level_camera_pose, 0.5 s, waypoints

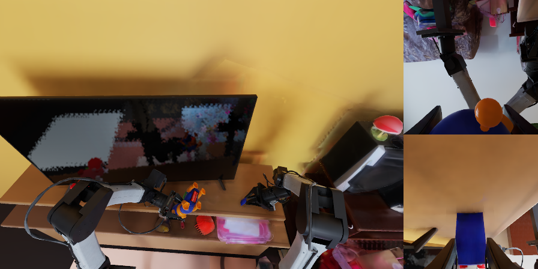R 234 795 359, -68 73 8, -12 0 -99, 25. L -56 734 276, 90 22 -37, 39 -9 92, 51. Camera 836, 1 71 70, 100 -2 0
R559699340432573508488500401025 L486684319590522463539491592051

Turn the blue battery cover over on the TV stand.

R563705339460592504487498401022 L486684319590522463539491592014
